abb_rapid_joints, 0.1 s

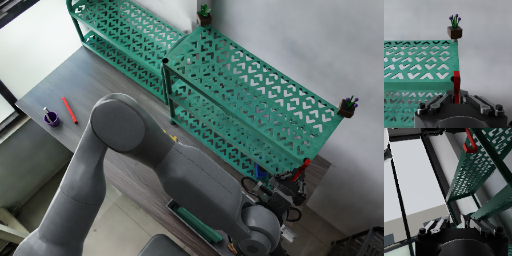R joints -47 54 -17 65 83 28 -72, 467 -47 227, 34 83 45, 92 -20 -33, 24. L joints -58 -83 86 -104 -146 -16 -72, 571 -81 431, 86 -3 -50, -4 -100 0, 11. Camera 155 -40 1320, 34 27 -90, 62 -79 0
T_ROB_R: MoveAbsJ [-46.7,53.8,-16.9,64.8,82.7,28.3,-71.9], vmax, fine, tool0;
T_ROB_R: g_MoveTo 24.4;
T_ROB_L: MoveAbsJ [-57.9,-83.4,86.0,-104.3,-146.5,-15.9,-72.3], vmax, fine, tool0;
T_ROB_L: g_MoveTo 10.8;

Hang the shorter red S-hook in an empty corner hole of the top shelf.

T_ROB_L: MoveAbsJ [-56.5,-83.1,86.0,-103.7,-144.9,-16.2,-72.5], vmax, fine, tool0;
T_ROB_L: g_MoveTo 0.0;
